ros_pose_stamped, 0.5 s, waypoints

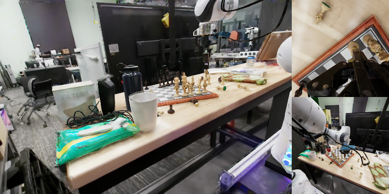R 432 -119 154, 1 -4 -100, -49 87 -4, 7. Camera -70 582 273, 82 -48 -31, -53 -84 -9
pose: {position: {x: 0.4315, y: -0.1189, z: 0.1541}, orientation: {x: 0.255, y: -0.967, z: 0.022, w: 0.000}}
gripper: {position: 0.0071}

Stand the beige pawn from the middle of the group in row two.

pose: {position: {x: 0.4422, y: -0.0948, z: 0.1425}, orientation: {x: 0.228, y: -0.974, z: 0.003, w: -0.002}}
gripper: {position: 0.0000}
